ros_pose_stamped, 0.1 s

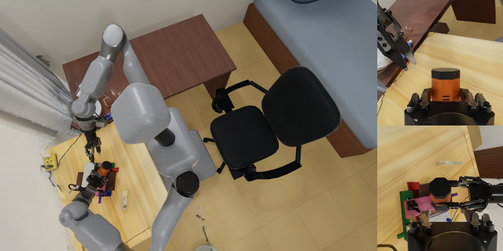R 383 -122 196, 34 61 -72, 32 64 70, 65. L 388 -69 124, -32 -61 -73, -52 75 -40, 52. Camera -7 210 1188, -13 -28 -95, -90 43 0
right_pose: {position: {x: 0.3833, y: -0.1219, z: 0.1963}, orientation: {x: 0.220, y: 0.900, z: 0.361, w: 0.101}}
right_gripper: {position: 0.0652}
left_pose: {position: {x: 0.3880, y: -0.0690, z: 0.1244}, orientation: {x: 0.216, y: -0.905, z: 0.277, w: 0.241}}
left_gripper: {position: 0.0520}

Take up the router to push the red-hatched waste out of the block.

right_pose: {position: {x: 0.3828, y: -0.1051, z: 0.1839}, orientation: {x: 0.205, y: 0.902, z: 0.366, w: 0.103}}
left_pose: {position: {x: 0.4097, y: -0.0623, z: 0.1306}, orientation: {x: 0.259, y: -0.887, z: 0.291, w: 0.250}}
left_gripper: {position: 0.0115}
